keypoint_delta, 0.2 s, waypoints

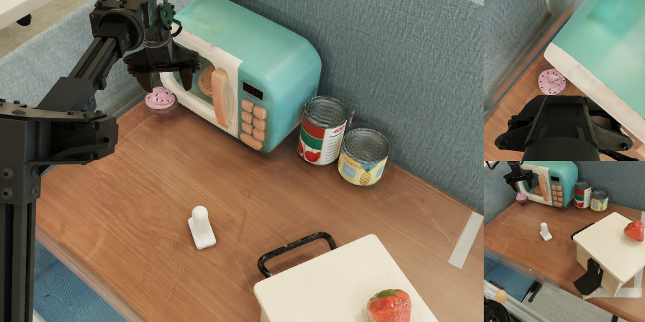R -105 513 556, 3 98 20, 100 -4 4, 43. Camera 600, 0 78 62, 100 0 0

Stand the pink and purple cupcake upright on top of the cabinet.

R484518509498496507490500506
